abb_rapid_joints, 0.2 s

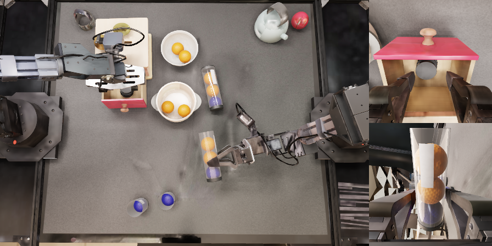R joints 15 24 62 1 -80 80, -107 -65 93, -23 97 -10, 17 -6 -98, 41. L joints 16 -3 36 11 57 -82, 109 186 77, 14 3 -99, -5 100 2, 50. Camera -155 9 943, 18 0 -98, 0 -100 0
T_ROB_R: MoveAbsJ [15.5,24.1,61.6,1.3,-80.5,80.2], vmax, fine, tool0;
T_ROB_R: g_MoveTo 41.3;
T_ROB_L: MoveAbsJ [15.8,-2.6,35.5,11.3,57.3,-82.5], vmax, fine, tool0;
T_ROB_L: g_MoveTo 49.8;

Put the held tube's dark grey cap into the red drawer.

T_ROB_R: MoveAbsJ [15.5,24.1,61.6,1.3,-80.5,80.1], vmax, fine, tool0;
T_ROB_R: g_MoveTo 0.0;
T_ROB_L: MoveAbsJ [15.7,-5.4,32.6,10.6,61.8,-80.9], vmax, fine, tool0;
T_ROB_L: g_MoveTo 48.7;
